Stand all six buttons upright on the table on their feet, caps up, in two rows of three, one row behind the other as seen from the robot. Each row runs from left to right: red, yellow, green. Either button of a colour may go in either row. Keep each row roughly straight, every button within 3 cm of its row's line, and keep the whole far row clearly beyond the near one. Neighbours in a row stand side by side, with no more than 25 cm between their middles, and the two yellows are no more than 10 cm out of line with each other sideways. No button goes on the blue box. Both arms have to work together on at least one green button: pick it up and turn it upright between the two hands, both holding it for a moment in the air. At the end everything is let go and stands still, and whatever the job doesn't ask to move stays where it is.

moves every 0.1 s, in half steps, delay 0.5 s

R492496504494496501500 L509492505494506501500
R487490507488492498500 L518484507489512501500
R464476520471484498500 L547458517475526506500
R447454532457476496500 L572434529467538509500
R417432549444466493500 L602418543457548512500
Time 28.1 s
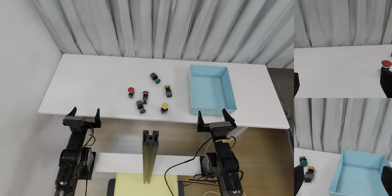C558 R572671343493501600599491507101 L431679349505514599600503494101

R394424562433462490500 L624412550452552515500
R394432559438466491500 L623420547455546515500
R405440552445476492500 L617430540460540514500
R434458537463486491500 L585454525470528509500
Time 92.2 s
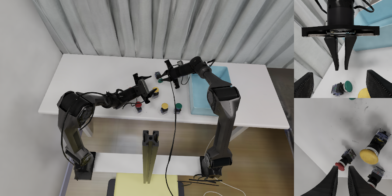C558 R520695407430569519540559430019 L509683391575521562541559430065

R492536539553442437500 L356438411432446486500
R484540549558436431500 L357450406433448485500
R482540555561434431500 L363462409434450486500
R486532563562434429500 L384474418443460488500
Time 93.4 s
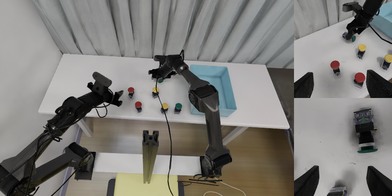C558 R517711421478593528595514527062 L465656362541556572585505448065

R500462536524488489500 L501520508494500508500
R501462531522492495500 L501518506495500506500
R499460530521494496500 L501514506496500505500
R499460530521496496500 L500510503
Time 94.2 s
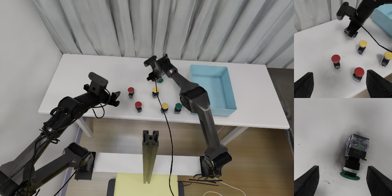C558 R517714427495592539582482554062 L463657361540559571586503450065

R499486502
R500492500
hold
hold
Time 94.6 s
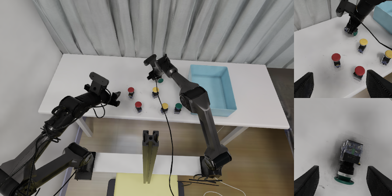C558 R517711431495589546580476555062 L463658361539559570586503449065

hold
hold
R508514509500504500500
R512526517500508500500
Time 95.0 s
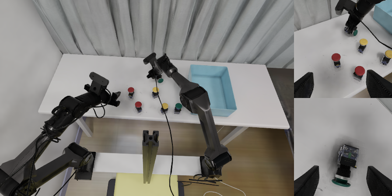C558 R516710431495588547580475554062 L463658361539559570586503449065

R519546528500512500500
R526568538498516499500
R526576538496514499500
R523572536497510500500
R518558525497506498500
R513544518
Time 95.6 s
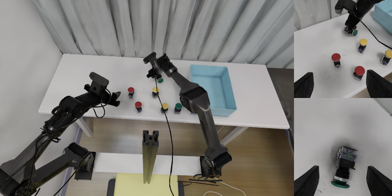C558 R517712433497587548582475551062 L463658361539559570586503449065

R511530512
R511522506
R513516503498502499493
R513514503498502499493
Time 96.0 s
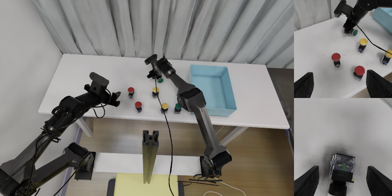C558 R519721438499588548585475547062 L463658361539560570586503449065

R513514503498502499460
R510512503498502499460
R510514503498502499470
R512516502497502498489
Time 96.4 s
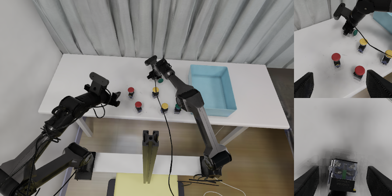C558 R519723440499588548585475547058 L463658361539560570586503449065

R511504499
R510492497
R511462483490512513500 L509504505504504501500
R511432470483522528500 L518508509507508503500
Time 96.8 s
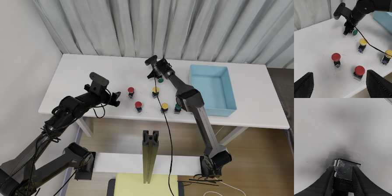C558 R519723440499587549585475547015 L463658361539560570586503449065

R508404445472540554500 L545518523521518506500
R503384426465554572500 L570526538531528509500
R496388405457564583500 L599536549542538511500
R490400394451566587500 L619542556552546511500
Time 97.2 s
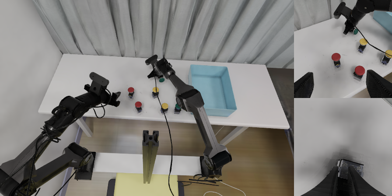C558 R521722439499589546587478544013 L464658361539560570586503449065

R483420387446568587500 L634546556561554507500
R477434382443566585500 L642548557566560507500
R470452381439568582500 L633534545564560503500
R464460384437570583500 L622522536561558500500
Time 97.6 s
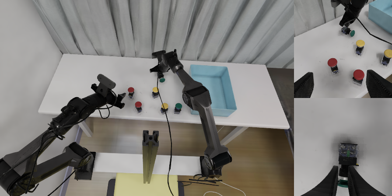C558 R523707431483592535597510521013 L472664366545554571579513439065

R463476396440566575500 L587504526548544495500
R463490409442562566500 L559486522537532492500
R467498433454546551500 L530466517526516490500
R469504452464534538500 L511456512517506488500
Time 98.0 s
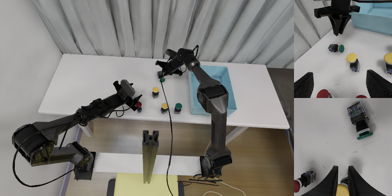C558 R523695412456587521584548474013 L494679375563540566554538425065

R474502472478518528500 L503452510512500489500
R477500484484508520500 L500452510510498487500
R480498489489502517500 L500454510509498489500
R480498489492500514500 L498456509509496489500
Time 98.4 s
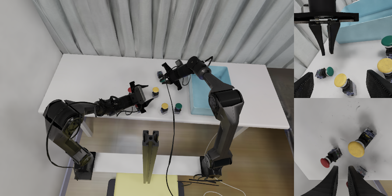C558 R521693397437576518548556432013 L506686378577531556535553423065

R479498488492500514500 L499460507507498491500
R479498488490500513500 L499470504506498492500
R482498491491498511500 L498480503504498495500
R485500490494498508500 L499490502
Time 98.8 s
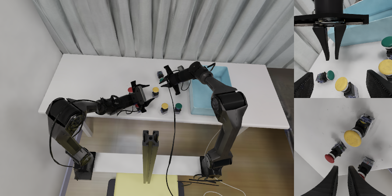C558 R520693395435573520541556428013 L506685378577530556535554423065

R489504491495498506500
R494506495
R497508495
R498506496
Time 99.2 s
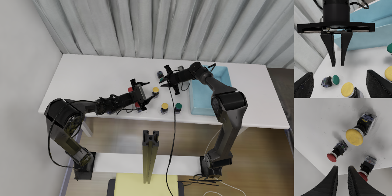C558 R519692395433571520538556426013 L506681379578525557537555425065

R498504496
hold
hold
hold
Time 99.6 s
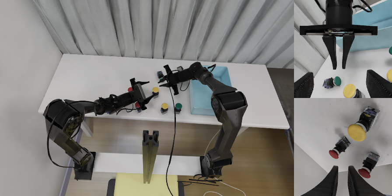C558 R518692395431570519537556426013 L506680379578525558538555425065

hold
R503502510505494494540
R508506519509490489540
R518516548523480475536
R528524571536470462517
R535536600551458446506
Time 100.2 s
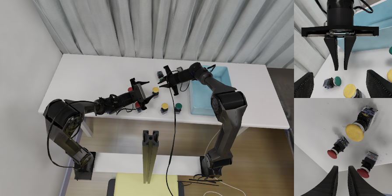C558 R518693394431570518537555426019 L506680379578525558538555425065

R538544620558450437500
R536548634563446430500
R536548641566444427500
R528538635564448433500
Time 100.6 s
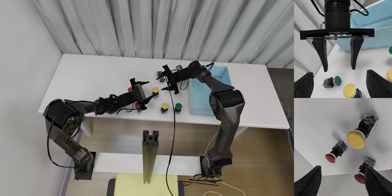C558 R519696400436575518549557434061 L506681379578525558538555425065

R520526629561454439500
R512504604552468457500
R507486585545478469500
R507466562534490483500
